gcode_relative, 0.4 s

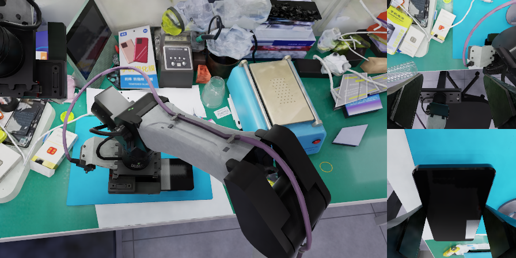R 248 -10 45, -1 11 -99, 100 0 -1, 78. L 279 173 308, 45 0 -89, 0 -100 0, 87. Camera -5 3 725, 47 -16 -87, -7 -99 14

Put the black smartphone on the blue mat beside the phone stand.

T1 G91 G1 X0.4 Y5.4 Z-9.1 A0.0 B0.0 C0.0 S36.4
